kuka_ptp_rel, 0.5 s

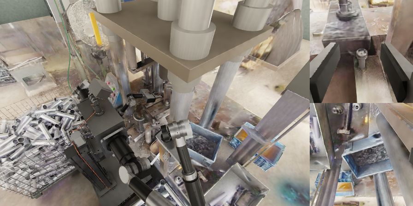R joints 59 22 16 -110 134 131 -118, 179 -488 547, 29 1 -96, -1 100 1, 82. L joints 63 113 116 109 -153 76 -10, 551 107 277, 92 -12 -37, -13 -99 0, 33. Camera -87 -676 1238, 42 54 -73, 79 -61 0

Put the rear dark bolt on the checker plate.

R: GRIP(81.7)
L: PTP_REL {A1 0.02, A2 -3.18, A3 -2.16, A4 -1.45, A5 -7.64, A6 -3.73, A7 2.71}
L: GRIP(33.5)
